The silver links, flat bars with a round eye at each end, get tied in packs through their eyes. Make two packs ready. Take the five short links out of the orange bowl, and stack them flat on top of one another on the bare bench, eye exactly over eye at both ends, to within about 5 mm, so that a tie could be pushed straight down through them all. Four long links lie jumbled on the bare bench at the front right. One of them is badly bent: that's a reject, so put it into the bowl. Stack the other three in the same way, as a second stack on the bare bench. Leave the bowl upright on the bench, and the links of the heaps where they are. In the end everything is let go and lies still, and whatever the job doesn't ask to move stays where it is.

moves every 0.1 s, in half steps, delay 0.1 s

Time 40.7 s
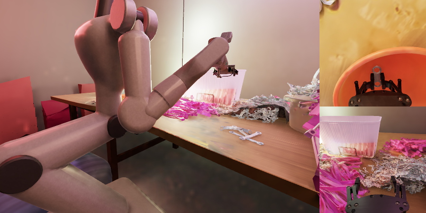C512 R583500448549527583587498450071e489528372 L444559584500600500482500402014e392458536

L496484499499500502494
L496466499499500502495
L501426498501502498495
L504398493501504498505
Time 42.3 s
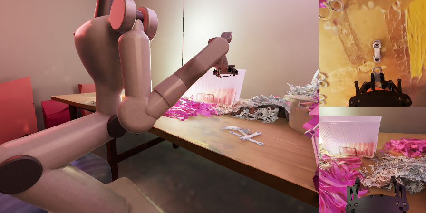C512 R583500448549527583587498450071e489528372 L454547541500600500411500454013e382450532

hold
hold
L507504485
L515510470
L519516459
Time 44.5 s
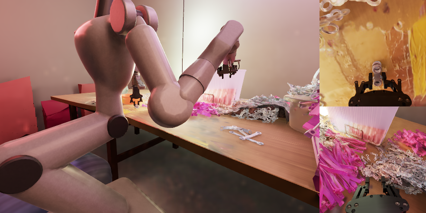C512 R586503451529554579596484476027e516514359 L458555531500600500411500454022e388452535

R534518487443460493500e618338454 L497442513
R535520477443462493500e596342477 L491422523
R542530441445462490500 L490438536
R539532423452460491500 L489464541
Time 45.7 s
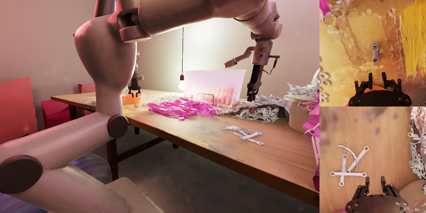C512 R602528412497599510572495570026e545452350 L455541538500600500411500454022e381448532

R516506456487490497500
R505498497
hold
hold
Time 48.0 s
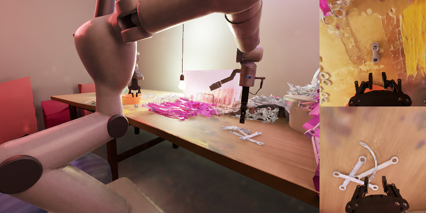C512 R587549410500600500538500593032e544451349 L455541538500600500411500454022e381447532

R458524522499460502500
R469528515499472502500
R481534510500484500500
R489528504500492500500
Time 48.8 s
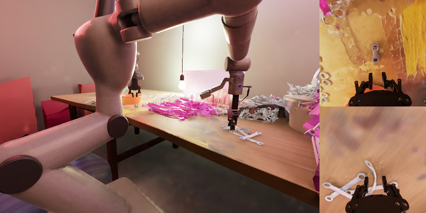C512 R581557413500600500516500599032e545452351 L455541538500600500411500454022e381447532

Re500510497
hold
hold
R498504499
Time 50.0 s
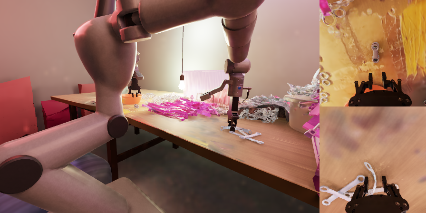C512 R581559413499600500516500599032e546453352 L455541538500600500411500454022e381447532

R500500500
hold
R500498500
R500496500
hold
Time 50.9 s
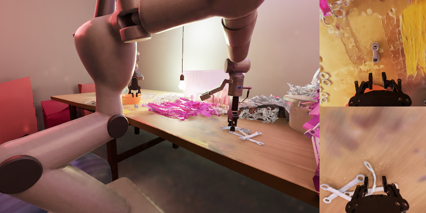C512 R581559414500600500516500599030e546453352 L455541538500600500411500454029e381447532

R498504499500500500489 L500500500500500500514
R500504500500500500489
R500504500500500500489
R502504501500500500490
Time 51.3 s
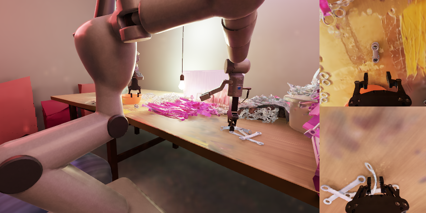C512 R581559413499600500516500599018e546453352 L455541538500600500411500454043e381447532

R502504501500500500491
R502506501500500500493
R502506501500500500495
R502504501500500500495
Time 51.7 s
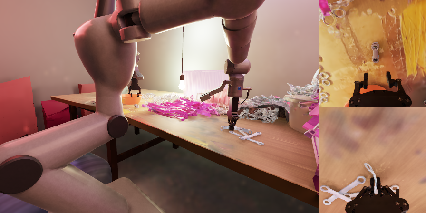C512 R581560413499600500516501599005e546453352 L455541538500600500411500454043e381447532

R500484503 L513492490494490495500
R499464502 L530484481488482487500
R492416519505508504504 L546474474481470479500
R484382537511514509500 L555468466477462475500
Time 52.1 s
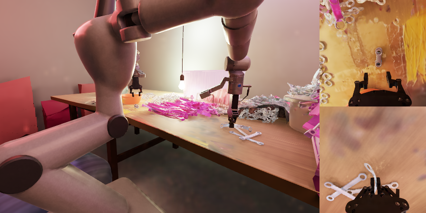C512 R579552413496600499519502598005e545452351 L461538533510599491418503443043e380448531

R472396576520528517500 L560466464476460472500
R454426600524544528500 L558468460476462472500
R446444609522546532500 L557468461475462474500
R444452612525548532500 L557466461474462472500
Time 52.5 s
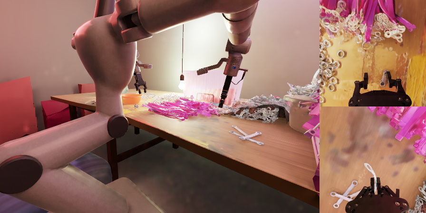C512 R570536429482597515543494590005e545450350 L473531526531593481437506423043e376451530

R441458613525548532500 L555468463474462472500
R438458610524548536500 L555470460475462474500
R437458611524548536500 L555468460475464474500
R438460610525546535500e505526504 L553468459474464472500
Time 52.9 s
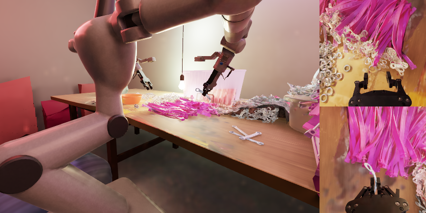C512 R556524457468582547579496562005e546452353 L488523517559577477466498406043e372455528

R436460609525544535500e503532503 L553468459474464472500e487526494
R435462607527546536500 L553470456474466472500e494526498
R435462607527546536500 L555472455474466472500
R429464608526544538500 L555472455474464472500
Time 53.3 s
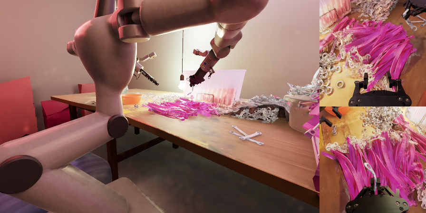C512 R544515481471561574595510530005e548457356 L501515509580557484492485402043e372459528

R429462608529544537500 L556470453474466472500
R428462609529544537500 L553472450474468472500
R440474583521532528500e512550547 L539480460478476479500
R452482556514520520500e507548541 L524492465485486487500
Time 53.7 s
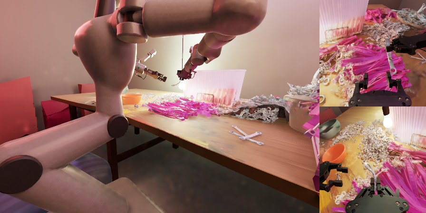C512 R533507501484540590596528505005e550461362 L512508503592539497510469405043e377462531

R477492527508510512500 L511496483494494495500
R486500507 L502502488
R499500502
hold
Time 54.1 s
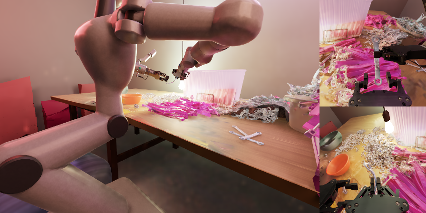C512 R529505506487535593594535500005e551466366 L514507500593536499513464407043e383464533

hold
L515508497
L531514495
L545520496
L552522497
L541516498
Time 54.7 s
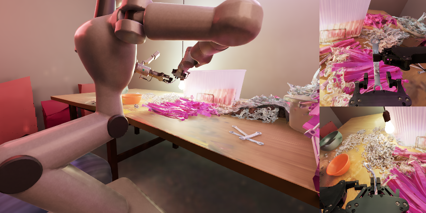C512 R528505506487535593594535500005e551467366 L522511499593536499512465407043e391466535

L527510499
L512504502
hold
hold
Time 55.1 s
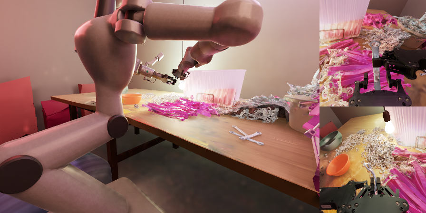C512 R528505506487535593594535500005e551467366 L526513499593536499512465407043e396468536

hold
L502500501498498499460
L500500500498498499460
L500500500500500500471
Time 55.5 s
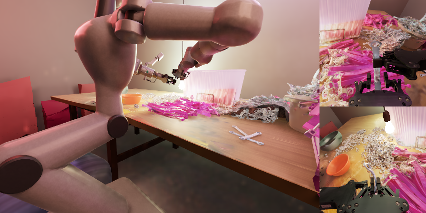C512 R528505506487535593594535500005e551467366 L526513499593536499513464408013e396468536

L500498500500500500488
L500498500500500500488
L500500500500500500488
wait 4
R500500500500500500518
R500498497500500500518
R504492477500500500512
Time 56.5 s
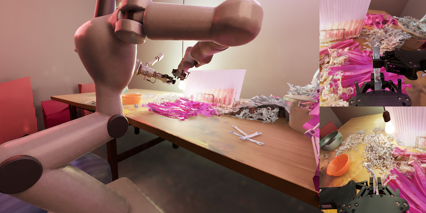C512 R528505506487535593594535500014e550466365 L526513499593536499513464408013e396468536

R508484457
R525480419495490490500
R535480388491478479500
R562496390486468467500 L480492499
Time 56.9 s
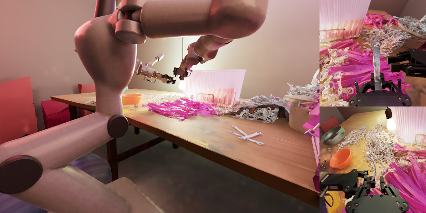C512 R530503494482538591595531506021e547463355 L526513499593536499513464408013e395468536

R567512402483456459500 L459484499
R576520417482452456500 L424484525506508508490
R575524425482452456500 L399488548511516518490
R569526428484452457500 L411502589520524525490
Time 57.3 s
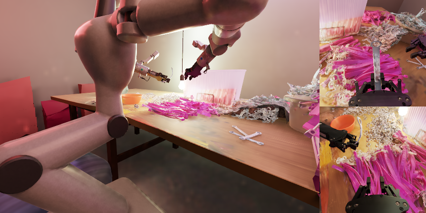C512 R543507473467557575592504538021e543458346 L514510501592540494509467406013e383464533

R565526430487450457500e510506516 L429518611525532532490
R565526430487448457500e510508519 L439522630530532533490
R562528430487448460500 L442522627530532533490e502500501
R562528430488448458500 L442524624528532535490e519504511
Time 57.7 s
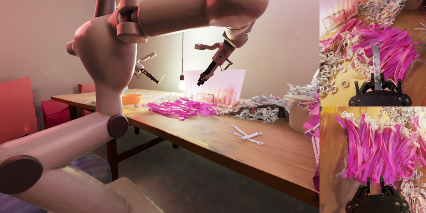C512 R558515454463578550563481575021e544458349 L496516525573566481485488402013e371458528

R565526430488448458500 L441528615525534535490
R564528428488448458500 L433528606524534534490
R562528430488446458500 L423526600525534532490
R562526427490444460500 L412526591525534532490
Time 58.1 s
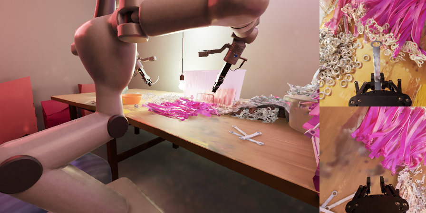C512 R572522439474592529519475595021e545457351 L480522547547586479460500408013e376457530

R565522430491444458500 L407526584524532531490
R564526425491446461500 L404526581524532531490
R559528427493444462500 L403526583524532531490
R559540419490444465500 L404526581524532531490
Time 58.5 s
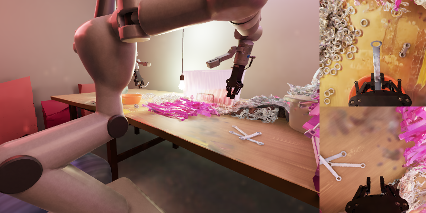C512 R587527424496599516470484594021e544455348 L459528564521597488437504422013e379455531

R558548413488446471500 L403528580524532531490
R548566410483460489500 L413550571518526526490
R538582409482476503500 L420570566513520519490
R532568425484488507500 L444570541507510511490
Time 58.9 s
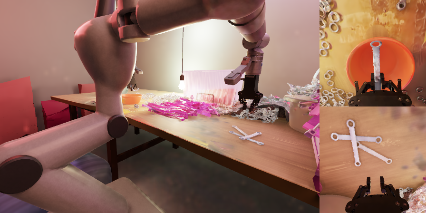C512 R596538409504600508443496582021e542455345 L443535579503600499423502436013e380454532

R525552437484494510500e520468541 L466560521
R513524466490500505500 L484534510
R505504494 L493512502e507492504
Le506490502
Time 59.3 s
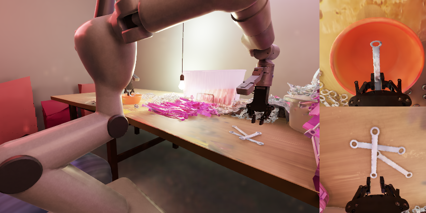C512 R599547399500600499440500580021e545450351 L436545583500600500422500437013e381456532

hold
hold
hold
L498528499
L498554499
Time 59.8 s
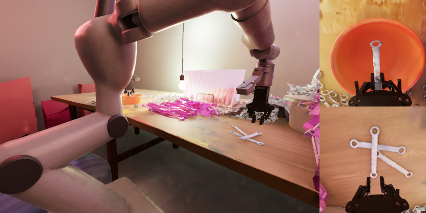C512 R599547399500600499440500580021e545449351 L437546584501600501422501438013e382455533

L494558495
L495550496
L497534497
L498522496
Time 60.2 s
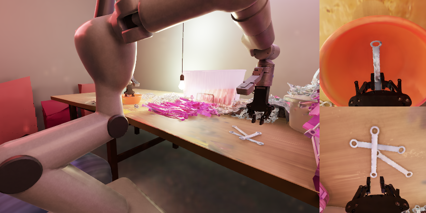C512 R599547399500600500440500580021e545449351 L436556583500600501422500438013e384457534

L500512497
L498508499
hold
hold
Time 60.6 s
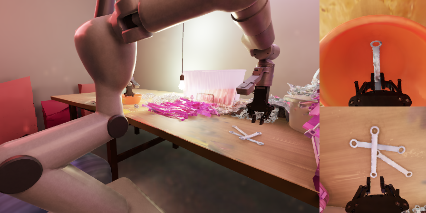C512 R599547399500600500440500580021e545449351 L436558583500600501422500438013e384458534

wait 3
L501500498500500500516
L500498500500500500516
L500498500500500500513
L500496500
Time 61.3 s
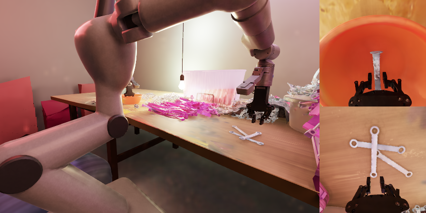C512 R599547399500600500440500580021e545449351 L436558583500600501422500438027e384458534

L500478500
L500462500
L499420507
L497386510
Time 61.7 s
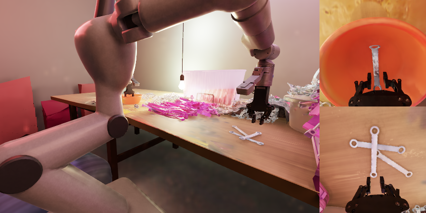C512 R599547399500600500440500580021e545449351 L436552582499600500422499438028e383456533

L499396517
L496424517
L495462512
L499486507e501488498
